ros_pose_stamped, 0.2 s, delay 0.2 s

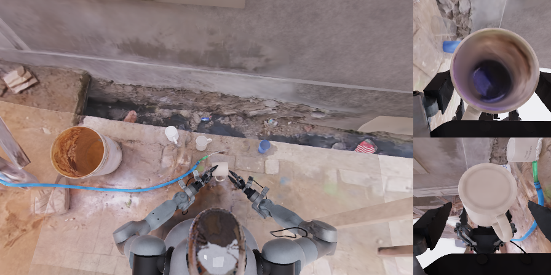R 430 -99 256, 68 73 -6, -8 -1 -100, 92. L 460 -28 254, 68 -73 -6, 9 0 100, 81. Camera 75 22 1609, 40 1 -92, 3 -100 0
right_pose: {position: {x: 0.4304, y: -0.0989, z: 0.2561}, orientation: {x: -0.670, y: 0.285, z: -0.232, w: 0.644}}
right_gripper: {position: 0.0918}
left_pose: {position: {x: 0.4603, y: -0.0277, z: 0.2543}, orientation: {x: 0.668, y: 0.290, z: 0.231, w: 0.645}}
left_gripper: {position: 0.0807}

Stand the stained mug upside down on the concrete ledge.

right_pose: {position: {x: 0.4525, y: -0.0770, z: 0.2548}, orientation: {x: -0.671, y: 0.284, z: -0.234, w: 0.644}}
right_gripper: {position: 0.0921}
left_pose: {position: {x: 0.4603, y: -0.0277, z: 0.2543}, orientation: {x: 0.669, y: 0.289, z: 0.231, w: 0.645}}
left_gripper: {position: 0.0402}
